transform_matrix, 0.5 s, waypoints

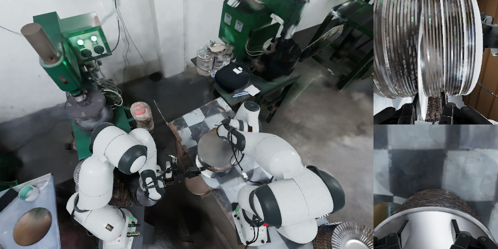R 371 -293 149, 0 7 -100, -90 -43 -3, 65. L 231 -119 93, 16 -99 1, 0 1 100, 33. Camera -123 -8 1211, 51 -3 -86, -6 -100 0
right matrix: 0.429 -0.903 -0.003 0.371 -0.901 -0.429 0.068 -0.293 -0.063 -0.026 -0.998 0.149; gripper: 0.065
left matrix: 0.988 0.000 0.158 0.231 0.158 0.006 -0.987 -0.119 -0.001 1.000 0.006 0.093; gripper: 0.033

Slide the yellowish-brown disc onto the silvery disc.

right matrix: 0.443 -0.895 -0.042 0.355 -0.892 -0.445 0.077 -0.293 -0.088 0.004 -0.996 0.128
left matrix: 0.988 0.004 0.155 0.227 0.155 -0.001 -0.988 -0.119 -0.003 1.000 -0.002 0.084; gripper: 0.034
